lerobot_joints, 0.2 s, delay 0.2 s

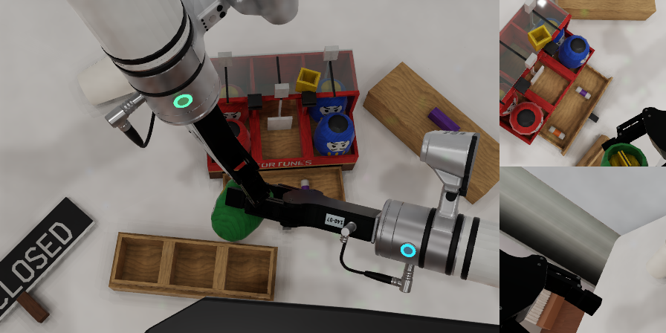R joints 0 93 52 99 -60 28 -38, 292 3 195, 40 87 -28, 39 -44 -81, 52. L joints -102 -67 -12 -80 45 -60 2, 299 19 253, -10 -23 -97, -82 -54 21, 63. Camera 105 21 764, 36 -3 -93, -8 -100 0
{"right_j1.pos": -0.2, "right_j2.pos": 92.7, "right_j3.pos": 51.5, "right_j4.pos": 99.0, "right_j5.pos": -59.9, "right_j6.pos": 28.5, "right_j7.pos": -37.7, "right_grip.pos": 81, "left_j1.pos": -101.5, "left_j2.pos": -67.2, "left_j3.pos": -12.0, "left_j4.pos": -80.3, "left_j5.pos": 45.0, "left_j6.pos": -59.9, "left_j7.pos": 1.8, "left_grip.pos": 99}

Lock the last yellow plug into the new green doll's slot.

{"right_j1.pos": -2.1, "right_j2.pos": 98.6, "right_j3.pos": 52.8, "right_j4.pos": 85.5, "right_j5.pos": -39.3, "right_j6.pos": 40.5, "right_j7.pos": -18.5, "right_grip.pos": 17, "left_j1.pos": -77.5, "left_j2.pos": -64.6, "left_j3.pos": -27.9, "left_j4.pos": -68.5, "left_j5.pos": 39.9, "left_j6.pos": -71.5, "left_j7.pos": 58.1, "left_grip.pos": 100}
